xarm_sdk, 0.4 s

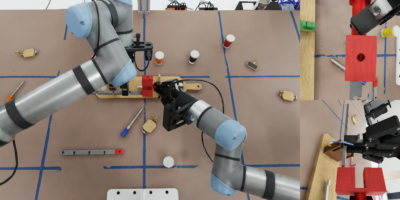R 465 -55 171, 68 59 -43, 54 -1 84, 18. L 460 64 153, -55 1 -83, -83 -1 55, 18. Camera 173 -11 813, 35 -2 -94, -2 -100 2
right.set_servo_cartesian([464.9, -55.4, 170.8, 117.4, -19.1, 121.5])
right.set_gripper_position(179)
left.set_servo_cartesian([460.5, 63.6, 152.9, 146.4, 0.5, -89.9])
left.set_gripper_position(171)

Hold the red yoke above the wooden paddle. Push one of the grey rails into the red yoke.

right.set_servo_cartesian([464.9, -55.4, 170.8, 117.3, -19.1, 121.5])
right.set_gripper_position(0)
left.set_servo_cartesian([458.4, 57.4, 153.7, 146.3, 0.2, -90.1])
left.set_gripper_position(0)
